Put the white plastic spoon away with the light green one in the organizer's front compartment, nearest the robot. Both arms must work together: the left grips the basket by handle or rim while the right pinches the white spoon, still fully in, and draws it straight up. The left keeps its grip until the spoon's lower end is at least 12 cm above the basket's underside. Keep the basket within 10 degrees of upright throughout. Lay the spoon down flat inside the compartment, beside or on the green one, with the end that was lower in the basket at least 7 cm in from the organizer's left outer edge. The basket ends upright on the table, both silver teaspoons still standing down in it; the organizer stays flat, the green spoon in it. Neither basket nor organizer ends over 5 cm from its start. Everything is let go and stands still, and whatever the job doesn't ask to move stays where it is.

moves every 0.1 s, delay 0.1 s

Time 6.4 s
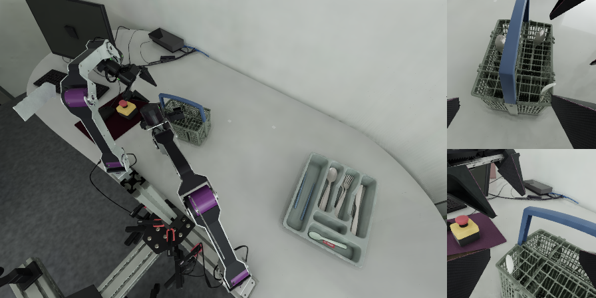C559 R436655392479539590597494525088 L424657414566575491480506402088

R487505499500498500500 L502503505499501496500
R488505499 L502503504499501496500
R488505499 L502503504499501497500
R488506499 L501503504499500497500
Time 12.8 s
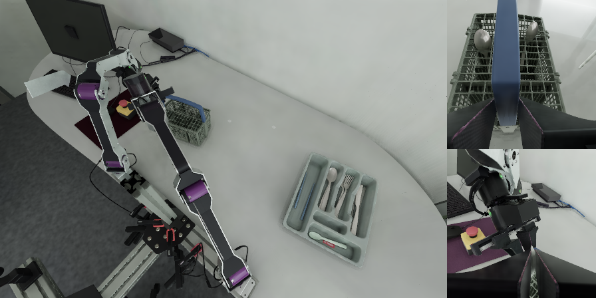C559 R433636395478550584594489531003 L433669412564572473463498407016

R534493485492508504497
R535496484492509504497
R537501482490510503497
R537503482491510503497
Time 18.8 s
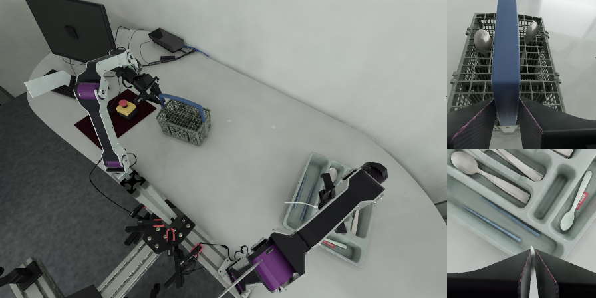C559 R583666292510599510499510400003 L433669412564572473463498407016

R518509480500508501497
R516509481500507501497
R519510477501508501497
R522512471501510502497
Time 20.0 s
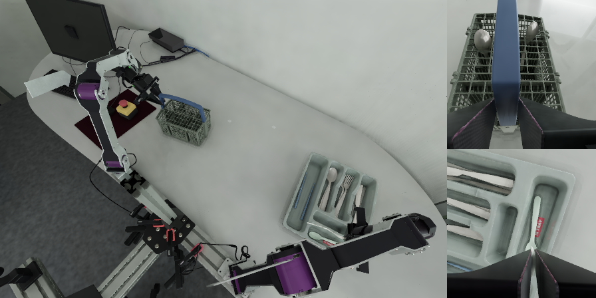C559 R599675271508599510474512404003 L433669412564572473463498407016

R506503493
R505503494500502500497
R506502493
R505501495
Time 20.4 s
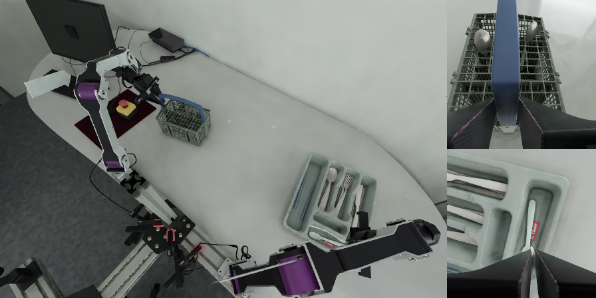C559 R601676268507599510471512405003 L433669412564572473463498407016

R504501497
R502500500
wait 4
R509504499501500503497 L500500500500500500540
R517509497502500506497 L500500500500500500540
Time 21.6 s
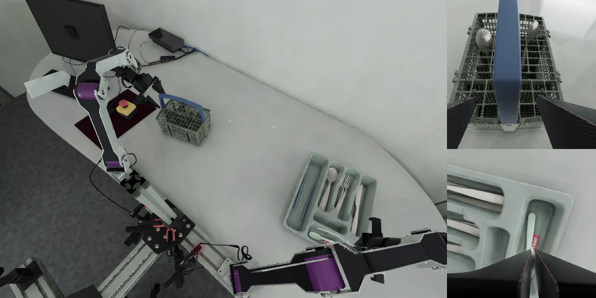C559 R611685266492598515470512405003 L431669412564573476466499406059

R508530498502499512497 L482481506500491501500
R505527498502500508497 L484481507500491501500
R501517499501500505497 L489487505500494500500
R500512499 L491489504500495500500
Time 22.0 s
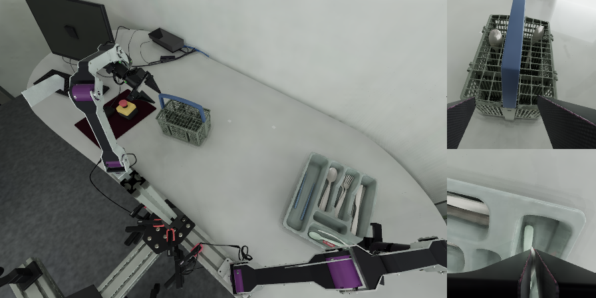C559 R613695265480596518469511406003 L426663415565573482476498403059

R500509500 L491490503500495500500
R499509500 L491490503500495500500
R498510499 L493490502500495500500
R497508499 L495493501499497500500
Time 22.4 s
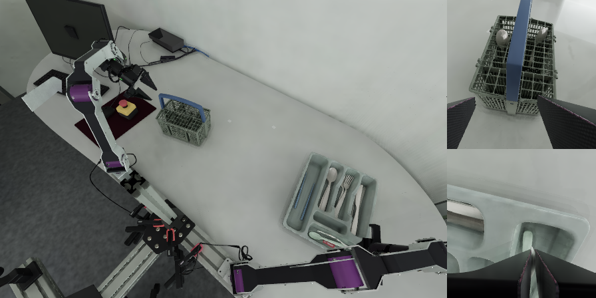C559 R613697266480596518469511406003 L423660416566574486481499402059

R498506500 L496493501500497500500
R499506500 L495494502500497500500
R499507500 L494493502500497500500
R498507500 L494493502500497500500
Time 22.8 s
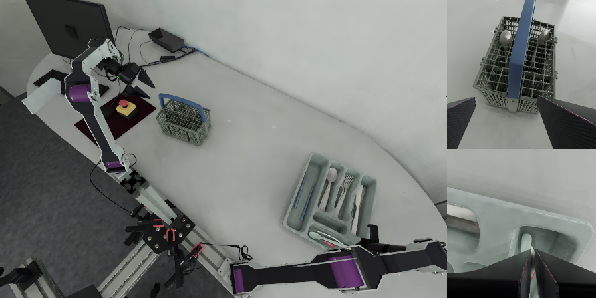C559 R614699266480596518469511406003 L422658417566574488484499401059

R497505499 L497495500
R498502499 L499497500
R498501499 L499498499
hold
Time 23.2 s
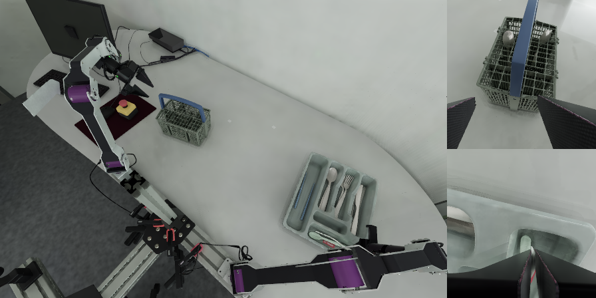C559 R613700266479596518469511406003 L421657417566574490485499401059

hold
hold
hold
hold
hold
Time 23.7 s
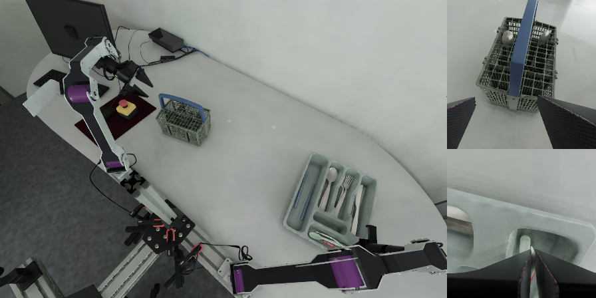C559 R613700265479596518469511406003 L421657417566574489486499401059

hold
R500500500500500500514
R500500500500500500511
R500500500500500500507
hold
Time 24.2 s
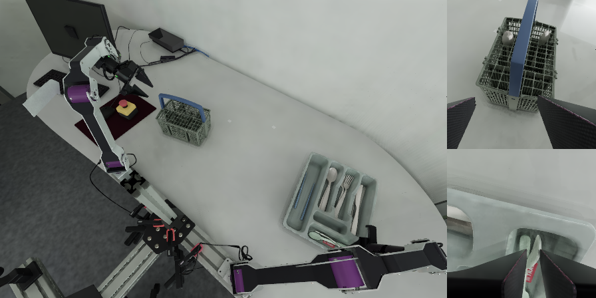C559 R613700265479596518469511406014 L421657417566574489486499401059

hold
hold
R500494500
R500488500
R498476501499500498500
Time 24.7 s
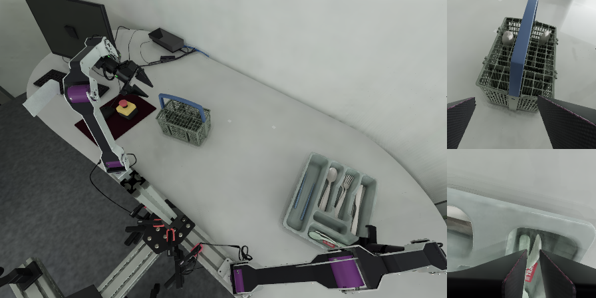C559 R612699265478596518469510405013 L421657417566574489486499401059

R498465502499500494500
R492457504498500491500
R485455505497500489500
R477458508497499488500
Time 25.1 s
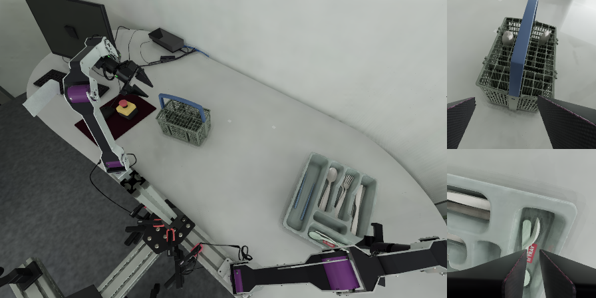C559 R610686265486598515469511405013 L421657417566574489486499401059

R473461510498499488500
R473469508498500491500
R476477507498500492500
R486488505499500495500
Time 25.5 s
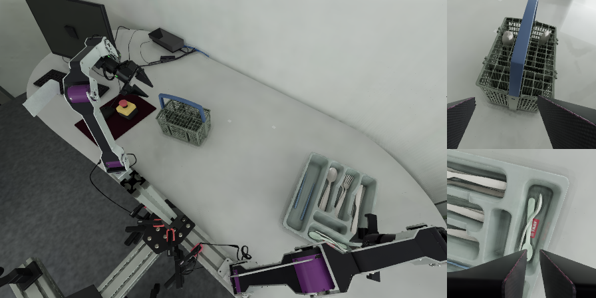C559 R601674268499599513471512405013 L421657417566574489486499401059

R493495504
R500499502
hold
hold
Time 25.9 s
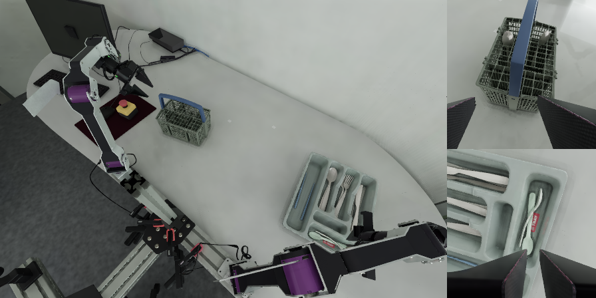C559 R599672268501599513471512405013 L421657417566574489486499401059

R505506501501502501486
R509512499502505502486
R516523498502509502500
R522529496502511501500
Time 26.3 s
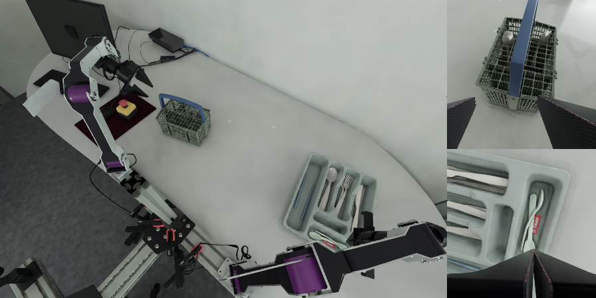C559 R602676268501599514466513407000 L421657417566574489486499401059

R517525497502508501500
R515527497503507501500
R517529498503508501500
R513525497502507501500
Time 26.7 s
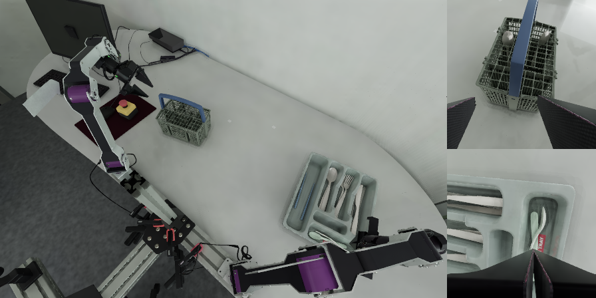C559 R610686268503599516456516412000 L421657417566574489486499401059

R510528499502506502500
R511529500503507501500
R508529500502505501500
R502528500501502502500
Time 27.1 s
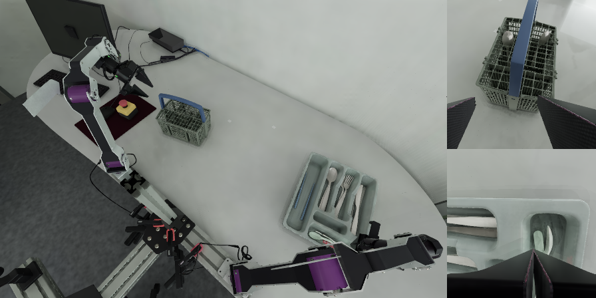C559 R614696268504598518449518416000 L421657417566574489486499401059

R499521500
R498516499499500502500
R497511496495500504500
R497508494492501506500
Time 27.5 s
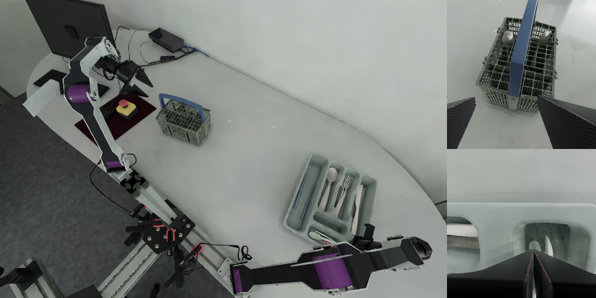C559 R614703266502599516448514416000 L421657417566574489486499401059

R496504494489500507500
R497501495488499507500
R497500496489500507500
R498500495490500506500
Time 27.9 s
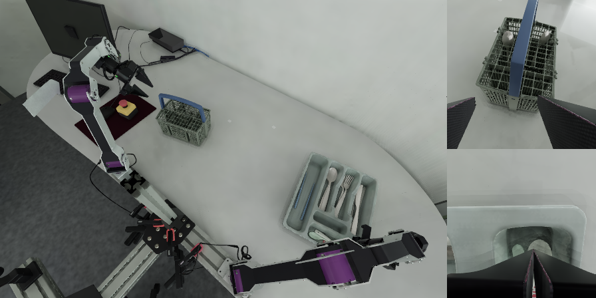C559 R612704264494600502447498415000 L421657417566574489486499401059

R499496498495500503500
R501493501
R500484503503500498500
R500476505506500497500
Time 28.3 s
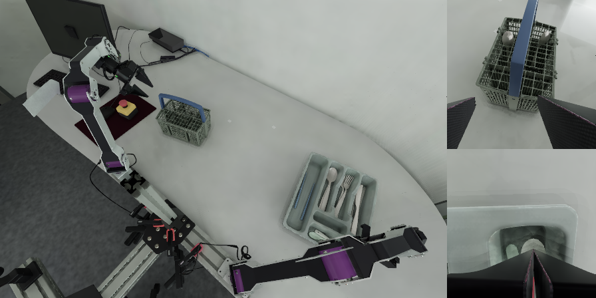C559 R612703263490599496447491415000 L421657417566574489486499401059

R496468506507500496500
R492467505507500496500
R493478502505500497500
R496490499
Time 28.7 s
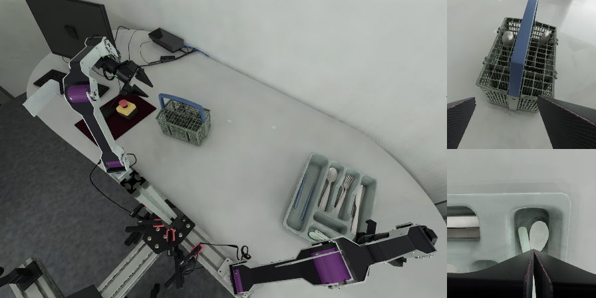C559 R611693266495600503447500415000 L421657417566574489486499401059

R498499498
R498501499
hold
hold
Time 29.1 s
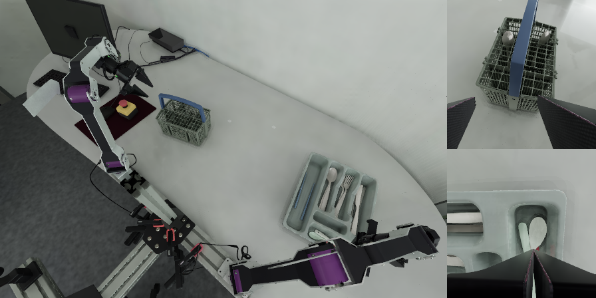C559 R610691266496600504447502415000 L421657417566574489486499401059

hold
hold
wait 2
R499492501500500501540
R498483501500500501540
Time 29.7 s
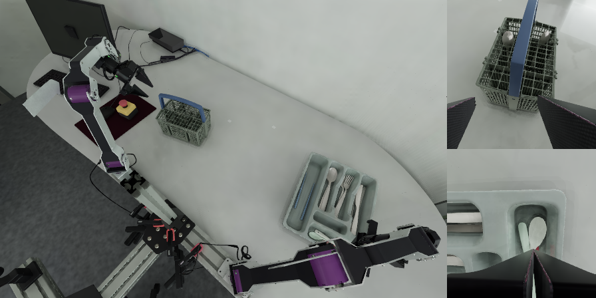C559 R609691265495600505447501415005 L421657417566574489486499401059

R494473504500500500540
R490466507500500499529
R483466511501500498516
R479468514501499498506
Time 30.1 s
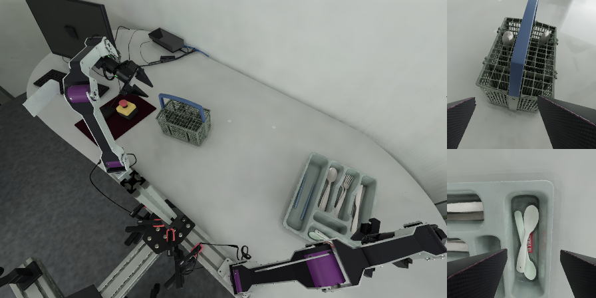C559 R606683266493600505447500415056 L421657417566574489486499401059

R478476513
R480482511
R488491507
R494496504
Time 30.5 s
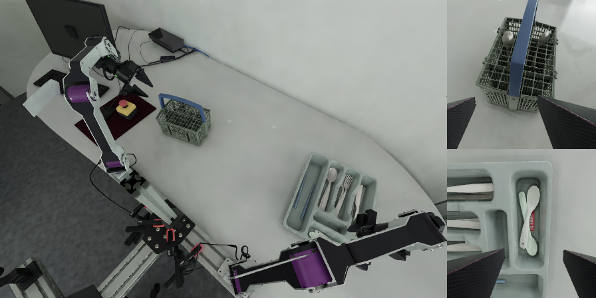C559 R599674270495600505448502415059 L421657417566574489486499401059

R498499502
R499500502
R499500502
R499500502
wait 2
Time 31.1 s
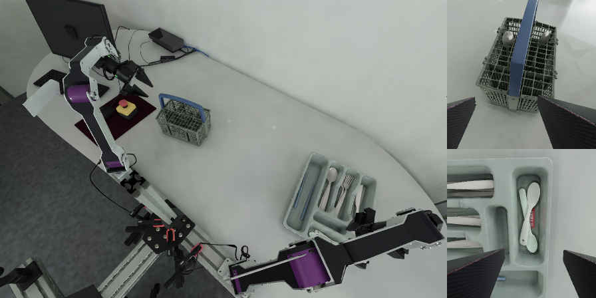C559 R598674270495600505448502415059 L421657417566574489486499401059

hold
hold
hold
hold
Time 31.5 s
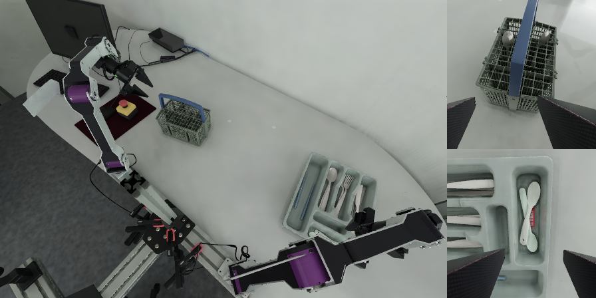C559 R598674270495600505448502415059 L421657417566574489486499401059

hold
hold
hold
hold
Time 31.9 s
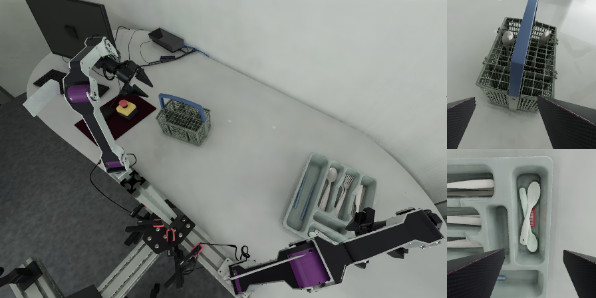C559 R598674270495600505448502415059 L421657417566574489486499401059

hold
hold
hold
hold
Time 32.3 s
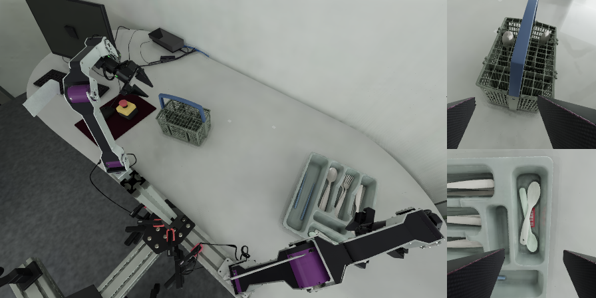C559 R598674270495600505448502415059 L421657417566574489486499401059

done
